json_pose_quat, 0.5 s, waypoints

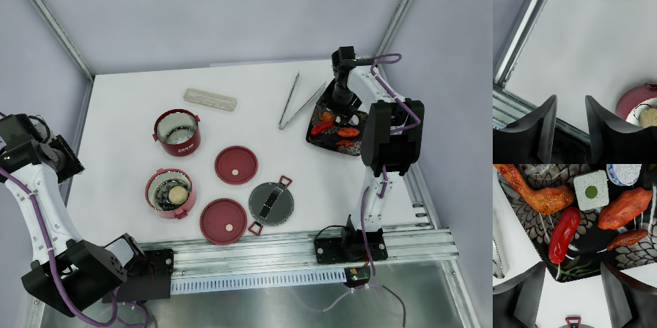R 416 -319 97, 25 -18 -95, -67 -74 -4, 65. L 215 441 206, 47 30 -83, 53 -85 0, 33. Camera -151 -8 888, 46 -2 -89, -7 -100 -2
{"right": {"position": [0.416, -0.319, 0.097], "rotation": [0.037, 0.920, -0.360, 0.152], "gripper": 0.065}, "left": {"position": [0.215, 0.441, 0.206], "rotation": [0.082, -0.920, -0.264, -0.278], "gripper": 0.033}}

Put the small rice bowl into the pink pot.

{"right": {"position": [0.453, -0.428, 0.075], "rotation": [0.084, 0.836, -0.527, 0.126]}, "left": {"position": [0.214, 0.441, 0.206], "rotation": [0.083, -0.920, -0.264, -0.277], "gripper": 0.034}}
